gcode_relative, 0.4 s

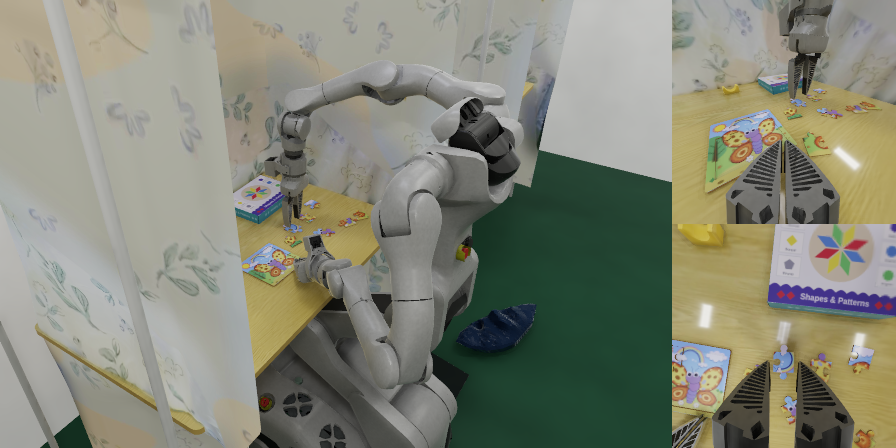R 584 -137 39, 6 1 -100, 15 -99 0, 48. L 439 9 20, 75 -44 -49, -51 -86 0, 4. Camera -419 1022 1061, 48 -67 -56, -81 -58 0

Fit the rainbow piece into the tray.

T1 G91 G1 X0.5 Y0.4 Z-22.9 A0.0 B0.0 C0.0 S49.4
T2 G91 G1 X0.0 Y0.0 Z0.0 A0.0 B0.0 C0.0 S4.4
